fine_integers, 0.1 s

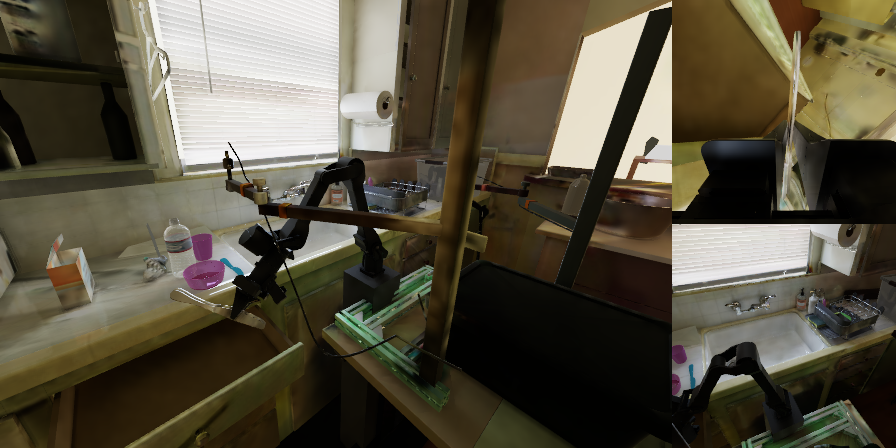R 54 454 206, -12 76 -64, -65 43 63, 4. Camera -508 616 643, 70 -62 -35, -66 -75 1
5377,45385,20575,-10084,24850,12219,377

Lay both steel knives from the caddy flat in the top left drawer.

4708,45336,20267,-10459,24757,12128,0
